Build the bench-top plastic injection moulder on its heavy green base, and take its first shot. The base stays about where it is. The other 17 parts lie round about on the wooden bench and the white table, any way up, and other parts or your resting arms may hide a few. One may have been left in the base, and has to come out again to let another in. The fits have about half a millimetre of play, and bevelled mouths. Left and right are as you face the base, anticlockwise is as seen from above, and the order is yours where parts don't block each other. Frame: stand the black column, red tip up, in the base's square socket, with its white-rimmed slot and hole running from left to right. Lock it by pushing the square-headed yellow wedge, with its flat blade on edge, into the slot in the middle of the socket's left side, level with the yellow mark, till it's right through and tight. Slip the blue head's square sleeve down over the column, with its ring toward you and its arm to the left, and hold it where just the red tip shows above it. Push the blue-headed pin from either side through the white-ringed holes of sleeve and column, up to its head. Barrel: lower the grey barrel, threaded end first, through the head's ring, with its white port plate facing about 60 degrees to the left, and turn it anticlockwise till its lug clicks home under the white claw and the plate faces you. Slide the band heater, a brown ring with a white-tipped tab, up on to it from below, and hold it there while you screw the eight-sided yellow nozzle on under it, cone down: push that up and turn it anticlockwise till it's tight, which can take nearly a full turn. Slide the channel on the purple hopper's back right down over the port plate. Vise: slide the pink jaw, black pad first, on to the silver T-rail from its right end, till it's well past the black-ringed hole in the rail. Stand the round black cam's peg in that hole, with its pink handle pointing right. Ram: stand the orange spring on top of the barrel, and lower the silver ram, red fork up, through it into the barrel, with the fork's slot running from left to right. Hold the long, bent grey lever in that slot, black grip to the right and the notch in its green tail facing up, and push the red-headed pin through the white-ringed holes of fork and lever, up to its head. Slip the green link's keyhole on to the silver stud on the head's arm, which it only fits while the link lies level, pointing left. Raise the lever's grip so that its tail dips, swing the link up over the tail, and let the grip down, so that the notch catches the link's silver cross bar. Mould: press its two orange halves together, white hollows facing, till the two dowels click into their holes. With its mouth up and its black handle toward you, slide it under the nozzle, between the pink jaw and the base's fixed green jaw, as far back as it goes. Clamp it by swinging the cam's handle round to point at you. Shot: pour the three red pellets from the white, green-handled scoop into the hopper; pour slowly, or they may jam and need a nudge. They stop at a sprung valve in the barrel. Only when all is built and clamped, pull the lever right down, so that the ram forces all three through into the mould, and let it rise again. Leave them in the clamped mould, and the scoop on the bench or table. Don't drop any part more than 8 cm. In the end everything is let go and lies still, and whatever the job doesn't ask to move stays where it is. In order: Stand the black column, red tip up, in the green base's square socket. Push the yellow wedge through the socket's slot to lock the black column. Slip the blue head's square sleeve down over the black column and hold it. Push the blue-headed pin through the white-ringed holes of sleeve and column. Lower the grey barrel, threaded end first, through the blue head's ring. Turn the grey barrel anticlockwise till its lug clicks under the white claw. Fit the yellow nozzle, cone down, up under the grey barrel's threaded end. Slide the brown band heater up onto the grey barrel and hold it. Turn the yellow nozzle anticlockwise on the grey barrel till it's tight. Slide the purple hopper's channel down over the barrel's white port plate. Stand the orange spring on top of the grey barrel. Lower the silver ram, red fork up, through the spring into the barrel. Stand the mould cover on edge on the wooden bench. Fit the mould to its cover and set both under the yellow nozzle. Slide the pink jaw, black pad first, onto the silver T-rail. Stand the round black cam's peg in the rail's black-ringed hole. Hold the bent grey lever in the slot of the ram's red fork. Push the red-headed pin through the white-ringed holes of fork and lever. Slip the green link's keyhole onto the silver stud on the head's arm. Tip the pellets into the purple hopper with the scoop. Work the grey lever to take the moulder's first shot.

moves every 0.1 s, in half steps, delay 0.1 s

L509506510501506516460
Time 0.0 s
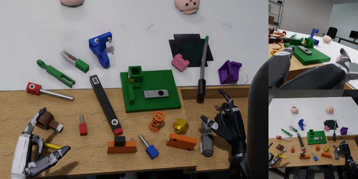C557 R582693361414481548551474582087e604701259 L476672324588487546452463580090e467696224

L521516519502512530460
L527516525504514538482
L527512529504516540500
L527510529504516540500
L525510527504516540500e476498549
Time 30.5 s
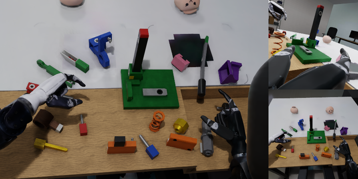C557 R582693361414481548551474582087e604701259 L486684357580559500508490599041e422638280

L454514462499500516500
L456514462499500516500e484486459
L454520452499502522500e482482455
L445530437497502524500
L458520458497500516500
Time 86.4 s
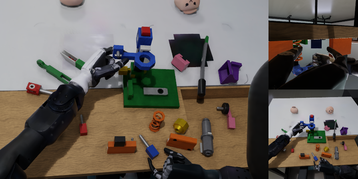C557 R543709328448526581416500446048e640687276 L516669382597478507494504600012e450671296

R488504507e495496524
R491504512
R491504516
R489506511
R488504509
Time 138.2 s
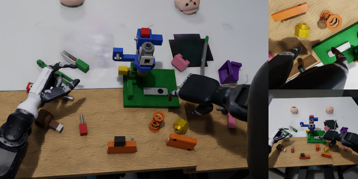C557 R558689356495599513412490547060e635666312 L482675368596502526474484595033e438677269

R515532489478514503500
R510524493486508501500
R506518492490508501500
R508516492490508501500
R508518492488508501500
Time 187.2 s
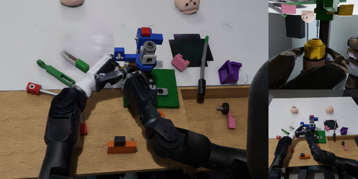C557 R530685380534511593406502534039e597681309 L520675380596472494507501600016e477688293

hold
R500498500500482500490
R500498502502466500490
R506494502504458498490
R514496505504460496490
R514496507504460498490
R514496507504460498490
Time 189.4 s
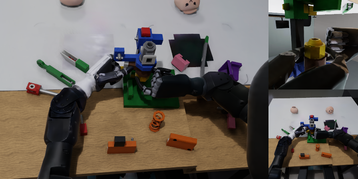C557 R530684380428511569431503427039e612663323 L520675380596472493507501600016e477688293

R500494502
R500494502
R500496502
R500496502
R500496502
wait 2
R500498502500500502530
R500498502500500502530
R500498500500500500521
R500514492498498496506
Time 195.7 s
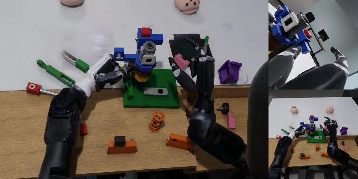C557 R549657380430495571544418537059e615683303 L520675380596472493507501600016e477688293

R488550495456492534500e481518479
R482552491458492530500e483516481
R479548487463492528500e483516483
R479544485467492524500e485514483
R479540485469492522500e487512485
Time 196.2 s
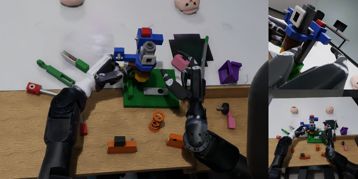C557 R546668379426500568558449563059e612687299 L520675380596472493507501600016e477688293

R479536485471492519500e489510487
R481528485477494515500e491508490
R483522485481494513500e491508490
R487516489488496509500e494506492
R490510492492498506500e496504496
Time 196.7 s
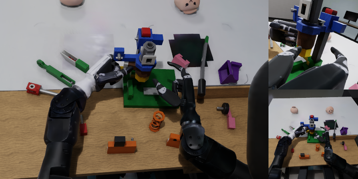C557 R542677376422503563560476576059e609689297 L520675380596472493507501600016e477688293

R494504496e498502498
hold
hold
hold
hold
hold
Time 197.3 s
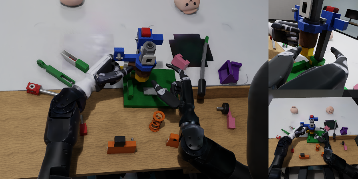C557 R541678375422503562560479577059e609689296 L520675380596472493507501600016e477688293

hold
R488508499490500505500
R480516501481500511500
R476516499479500513500
R484508499488502509500e469510486
R486506499490502507500e471510485
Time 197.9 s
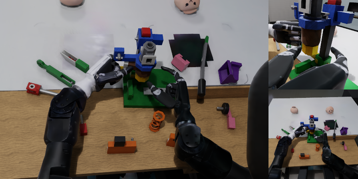C557 R538680375421505562561490579059e605690296 L520675380596472493507501600016e477688293

R486512499488500507500
R482512497488500507500
R486510499488500507500
R486510499488500507500
R488508501490500507500
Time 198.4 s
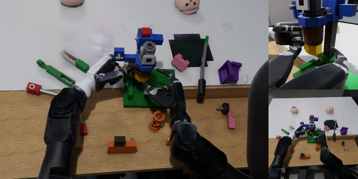C557 R535682375422507562562502578059e600692294 L520675380596472493507501600016e477688293

R492506500494500504500
R496502500
hold
hold
hold
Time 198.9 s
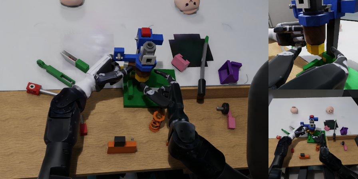C557 R534683375421507561562506578059e598692293 L520675380596472493507501600016e477688293

R492502508500504500500
R485502513500508500500
R479500513502508500500
R479492511504504502500
R482492509
R486494509
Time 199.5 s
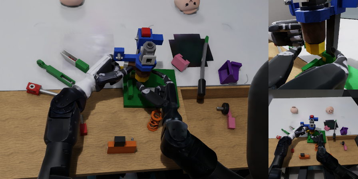C557 R531685377424508565565508576059e593691294 L520675380596472493507501600016e477688293

R487494511
R487496511502502498500
R490496507
R492496504
R496496502
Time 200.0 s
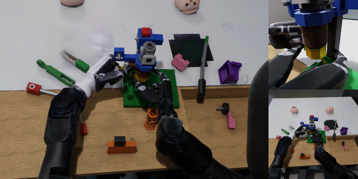C557 R529685379425508565566507575059e590690295 L520675380596472493507501600017e477688293

hold
hold
hold
hold
R500498500502500500460
R500498500502500500460
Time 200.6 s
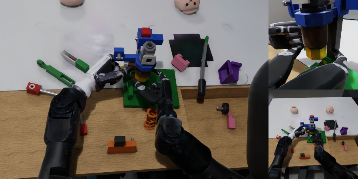C557 R529685379425508565566507575059e590690295 L520675380596472493507501600017e477688293

R500500500500500500460
R500500500500500500465
R500500500500500500465
R500500500500500500465
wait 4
R500498500500484502490
R500498500500468502490
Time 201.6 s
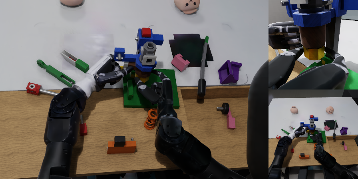C557 R529685379425508565566506575039e591690296 L520675380596472493507501600017e477688293

R504498502500460500490
R512500505500462498490
R512500505500462496490e591458553
R512500505502462496490e589446559
R514496507504460494490
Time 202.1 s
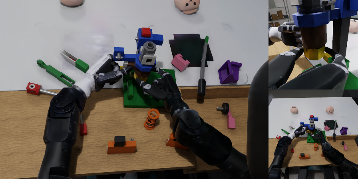C557 R529685379410506542543509590039e605686302 L520675380596473494507501600017e476688293

R512494507502460496490
R512498507500460496490
R510498506500462496490e544442544
R510498506502462498490e534440546
R510492508504462498490
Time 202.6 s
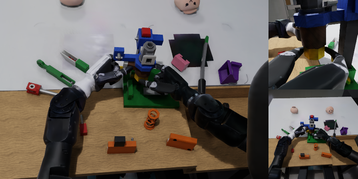C557 R529685379400507505505507600039e618674313 L520675380596473493507501600017e476688293

R507492510502462496490
R505492510500462498490
R504494508500462498490
R502492508502464500490
R500492508502478500490
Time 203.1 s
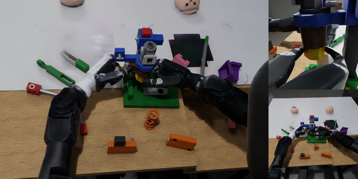C557 R530684379405509470471506595039e618665321 L521675380596473493507500600017e477688293

R496492508500494500490
R496492504
R498494502
R498494502
R498494502
R498496500
hold
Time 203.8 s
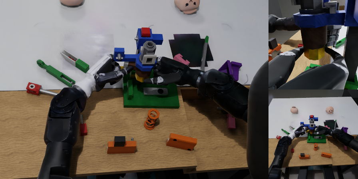C557 R530684379407509464465506593039e615662323 L520675380596473493507501600017e477688293

hold
R500498502500500500520
R500498502500500500520
R500498502500500500516
R500500500500500500505
hold
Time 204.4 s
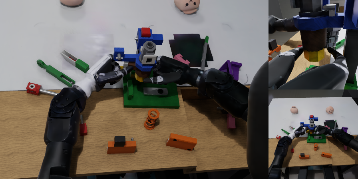C557 R529683379407508464465506593048e615662323 L520675380596472493507501600017e477688293

hold
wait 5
R526498501500500500514
R550494505502500500514
R568498507502506500509
R576504512502512500500
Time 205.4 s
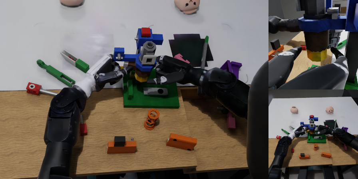C557 R533682379407508463464505593059e618662322 L520675380596472493507501600017e477688293

R554516507502524502500
R528524503504536504500
R515524489506536504500
R509522476506534504500
R508514468502536502500
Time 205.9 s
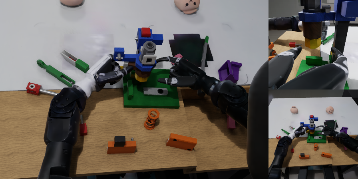C557 R541683382401506488488500599059e627667315 L520675380596472493507501600017e477688293

R508512462500538502500
R496512462498536500500
R488512467496534500500
R483508475496520500500
R477502483496518500500
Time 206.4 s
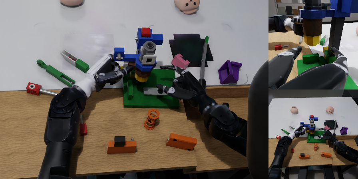C557 R542685377402506520520499598059e628676306 L520675380596472493507501600017e477688293

R482500495498528498500
R482498495498522500500
R475490485498522498500e464512502
R483484487500530494500e454514504
R481484487502518498500
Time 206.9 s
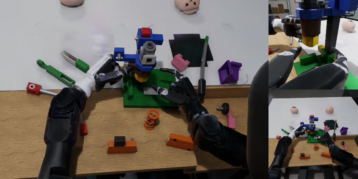C557 R541685376410510543543500590059e621681304 L520675380596472493507501600017e477688293

R479490489
R490498496
hold
hold
R488500507
R475502513502500500500
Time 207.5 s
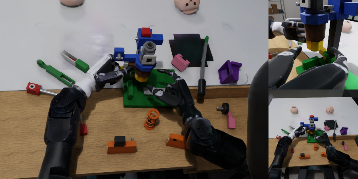C557 R538683375412509547547500588059e616682305 L520675380596472493507501600017e477688293

R467502514
R470500508502500502500
R474498507
R476498505
R480498505
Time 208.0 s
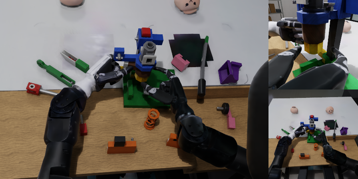C557 R533684378413509549549499587059e611682306 L520675380596472493507501600017e477688293

R480498505
R480498505502498502500
R480498505
R486498503
R490498499
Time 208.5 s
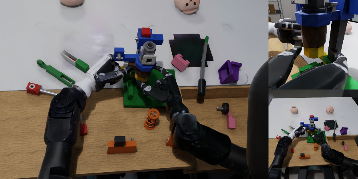C557 R530684379413509549549499587059e608682307 L520675380596473493507501600017e477688293

R494498498
R496498498
R496498500
hold
hold
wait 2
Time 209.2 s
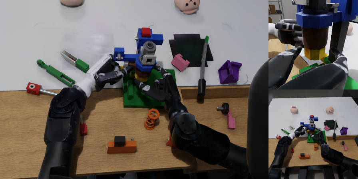C557 R529684379413508548548499588059e607682307 L520675380596473493507501600017e477688293

hold
R500500500500498500460
R500500500500498500460
R502500500500500500460
R500502498500500500466
R500502500500500500466
